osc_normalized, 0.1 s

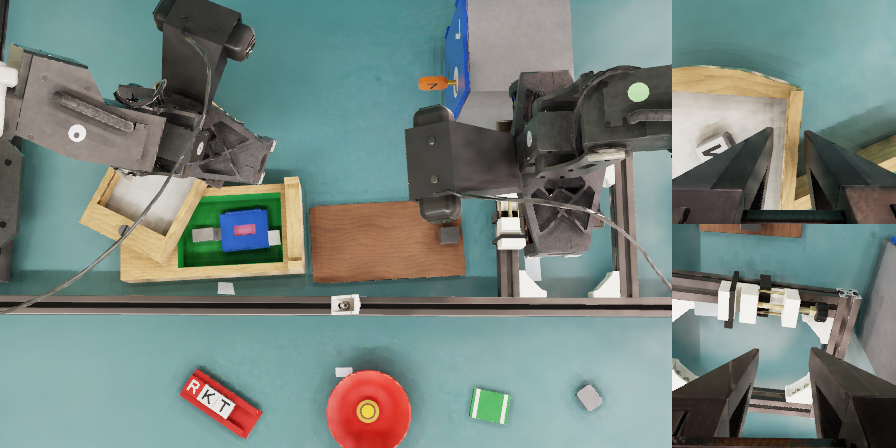R -5 -154 142, 1 0 -100, 100 6 1, 28. L 64 151 69, 31 -13 -94, -37 -93 0, 16. Camera -162 14 804, 18 1 -98, 1 -100 -1

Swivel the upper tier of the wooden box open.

[0.000, 0.000, 0.000, 0.000, 0.000, 0.000, 0.17, 0.028, 0.059, -0.002, 0.003, -0.002, 0.124, 0.54]
